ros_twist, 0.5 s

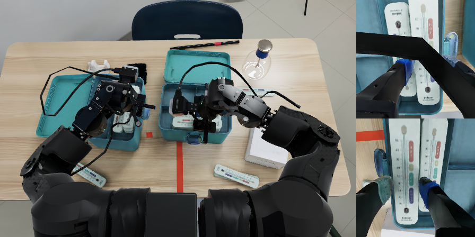R 279 -53 150, 5 20 -98, 100 -7 4, 30. L 331 144 148, 29 -2 -96, -18 -98 -3, 32. Camera -6 0 888, 37 0 -93, 0 -100 -1

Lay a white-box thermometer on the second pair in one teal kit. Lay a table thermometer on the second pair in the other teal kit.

right_twist: {linear: {x: 0.000, y: 0.000, z: 0.000}, angular: {x: 0.00, y: 0.00, z: 0.00}}
right_gripper: {position: 0.045}
left_twist: {linear: {x: 0.000, y: 0.001, z: -0.001}, angular: {x: 0.00, y: 0.00, z: 0.00}}
left_gripper: {position: 0.047}
